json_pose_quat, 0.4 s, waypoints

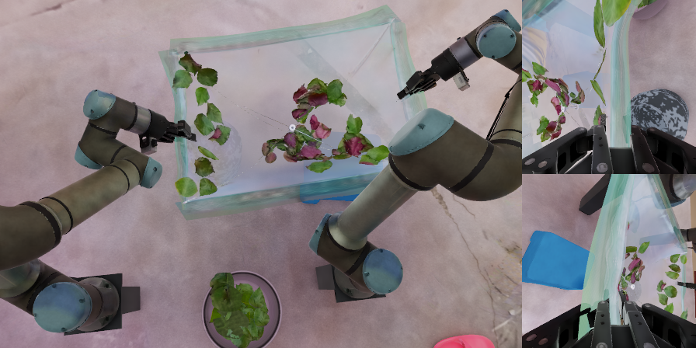R 514 -582 624, -20 61 -77, -15 75 64, 16. L 461 90 524, -2 -65 -76, 2 76 -65, 26. Camera 1 -8 1581, 29 -10 -95, -11 -99 8
{"right": {"position": [0.514, -0.582, 0.624], "rotation": [0.070, 0.108, -0.933, -0.335], "gripper": 0.016}, "left": {"position": [0.461, 0.090, 0.524], "rotation": [0.004, -0.015, -0.938, 0.345], "gripper": 0.026}}

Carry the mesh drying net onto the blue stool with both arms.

{"right": {"position": [0.455, -0.727, 0.589], "rotation": [0.050, 0.061, -0.945, -0.318], "gripper": 0.000}, "left": {"position": [0.471, -0.059, 0.466], "rotation": [0.019, -0.063, -0.930, 0.361], "gripper": 0.000}}
